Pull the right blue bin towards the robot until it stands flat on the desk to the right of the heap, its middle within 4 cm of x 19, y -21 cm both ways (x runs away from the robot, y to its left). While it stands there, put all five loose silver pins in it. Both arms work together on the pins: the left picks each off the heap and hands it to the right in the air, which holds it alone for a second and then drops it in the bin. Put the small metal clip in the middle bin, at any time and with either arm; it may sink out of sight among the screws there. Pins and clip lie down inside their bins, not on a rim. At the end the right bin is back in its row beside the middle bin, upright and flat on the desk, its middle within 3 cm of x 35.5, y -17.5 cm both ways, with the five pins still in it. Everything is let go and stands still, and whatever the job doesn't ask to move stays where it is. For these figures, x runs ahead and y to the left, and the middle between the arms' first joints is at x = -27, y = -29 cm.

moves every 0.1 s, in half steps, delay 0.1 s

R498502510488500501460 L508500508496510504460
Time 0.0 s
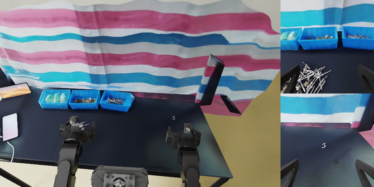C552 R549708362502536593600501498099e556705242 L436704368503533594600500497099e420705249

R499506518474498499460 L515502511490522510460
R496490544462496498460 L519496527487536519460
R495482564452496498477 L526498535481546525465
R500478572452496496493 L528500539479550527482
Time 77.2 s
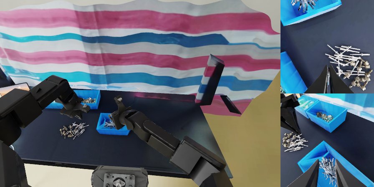C552 R468703375435557550571521567027e566677311 L432712374533593487467499406003e386635325

R491498482500500508500 L507466476484448463498e443512449
R482494467499500514500 L487474475483450475498
R464494426497500530500 L492478462481452471498
R453502392494500544500 L502484452481460473498
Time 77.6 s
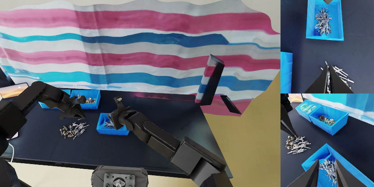C552 R464700369428545553568529568027e566682304 L437704369566575497509488401003e375639313

R446514372489498555500 L515476447481460471498
R448508380491500563500 L519472447483462471498
R449506402491502559500 L521470443482464469498
R444512417489500553500e455558408 L525466447482462467498
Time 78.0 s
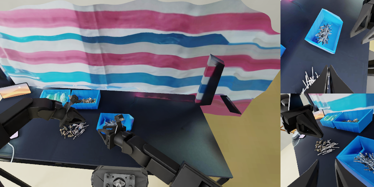C552 R457701350416518552553552567027e564693291 L440700363579561510534471410003e367640302

R440506461492500532500e442538453 L526468451487472473498
R446516499490502510500 L522466459493478476498
R465508514 L515468477497484482498
R475502511 L509474480498492490498
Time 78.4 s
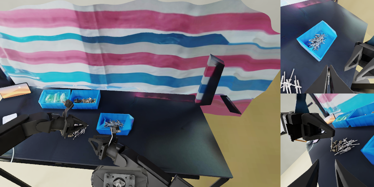C552 R448703345414509551545562565027e558698283 L444697356585548522545457422003e361640294

R480494509 L502480496500496496498
R484488507 L500482496
R486484507 L498484502
R486484507 L498484502
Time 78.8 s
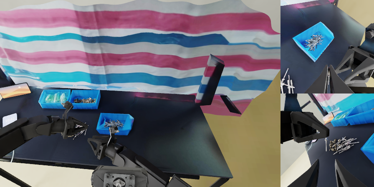C552 R448704345414510551545562564027e556698283 L445697356585548523546456423003e361639292

R486484507 L498484500
R486484507 L498484500
R490486506 L496488502
R496492506 L498492502
R500498504 L500496500
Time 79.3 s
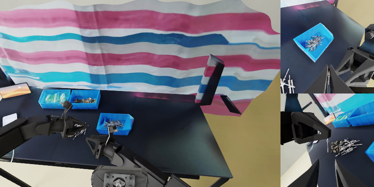C552 R446703346414508551544562565027e555698284 L444695356585547523545456422003e360639292

hold
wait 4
R490496508
R483492517
R477492519
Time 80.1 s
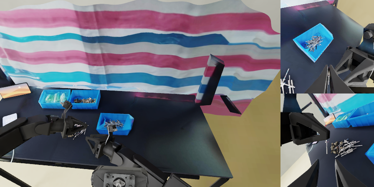C552 R444702347414508551544562565027e554698285 L444695355585547523545456422003e360639292

R479496519
R485506515
R487506511
R490506504
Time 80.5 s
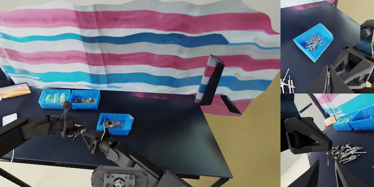C552 R441701351414508551544562565027e550697288 L444695355585547523545456422003e360639292

R494504502
hold
hold
hold
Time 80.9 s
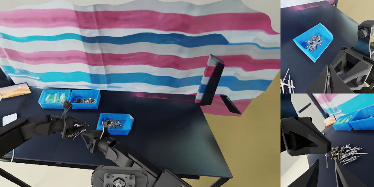C552 R440701351414508551544562565027e549697289 L444695355585547523545456422003e360639292

hold
R500500500498500500473
R500500500498500500473
R500498500500500500486
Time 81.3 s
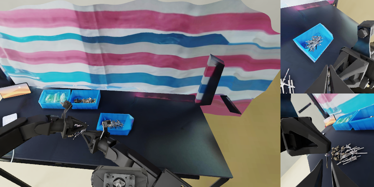C552 R440702351414508551544562565003e549697289 L444695355585547523545456422003e360639292

hold
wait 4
L498498500500500498520
L498498500500500500520
L484492499500498500515
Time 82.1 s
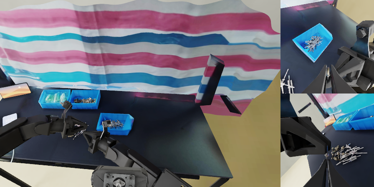C552 R440702351414508551544562565003e549697289 L444695355585547523545456422020e360638291

L470486493
R516500509500500492498 L466488496502504506509
R533500518501500482498 L474496501502508510509
R558490533505500470498 L484502509507520522505
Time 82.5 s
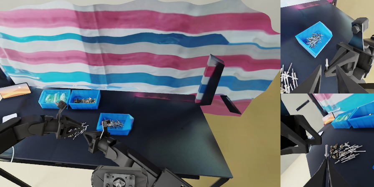C552 R440702352414514550547561564003e551695291 L440693353585549520543457420029e359635290

R584494544506500460498 L483508515512530533500
R592496546508500460498 L489508523512532535500
R586500542508500462498 L499518520512536537500
R574510534506498468498 L501522516510538540500
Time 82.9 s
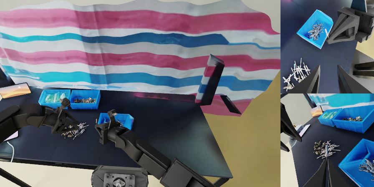C552 R455702361421537550562543566003e560690298 L435694355571570506530477408029e361633295

R572520533505498472498 L497520518510536540500
R574532534503500470498 L497518518512536537500
R572536535503502470498 L499520516510534536500
R562532531501502476498 L501518514507528530500
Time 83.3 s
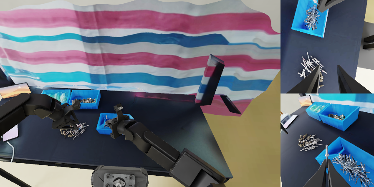C552 R466704367428549550567529568003e567684303 L433697357548588497509491401029e365632304

R557532525499502480498 L503514512505524524500
R547528518499502484498 L500512508503516516500
R537524514501502488498 L504510508500510510500e515510515
R526518507500502492498e510500494 L502510502498506506500e510512510
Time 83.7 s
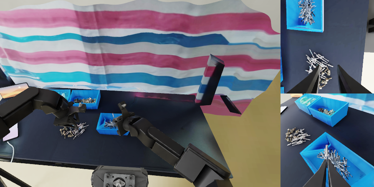C552 R472707370433555550569523568003e570681305 L432699358534594494497495400029e369632309

R522516505500502494498 L508506506
R520514503 L504508502
R518518501 L504508502
R518518501 L506506502
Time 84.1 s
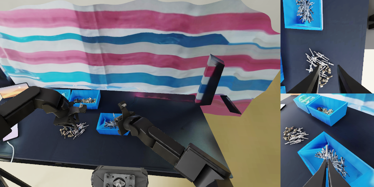C552 R472707370433555550569522569003e570681305 L432699359534594494496495400029e369632309

R518518501 L504506502
R516516499 L504504500
R512514497
R506508498
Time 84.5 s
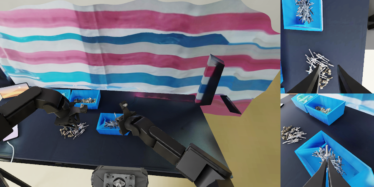C552 R474708371434556551570521568003e571680305 L433700358535594493496494400029e370633310

R502506498
R502504496
R502506496
R502504496
R500504496
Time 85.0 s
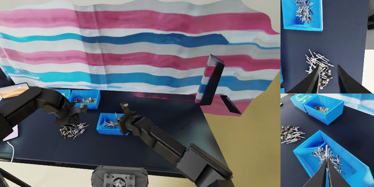C552 R474708371435556551570520568003e571680305 L433700358535594493496494400029e370633310

R498504496
R498504496
R498504496
R498504496
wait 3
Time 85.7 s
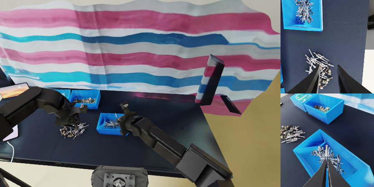C552 R474708371435556551570521568003e571681304 L433700359535594493496494400029e370633310

hold
R498500500500500500526
R498500500500500500526
R500500500500500500520
hold
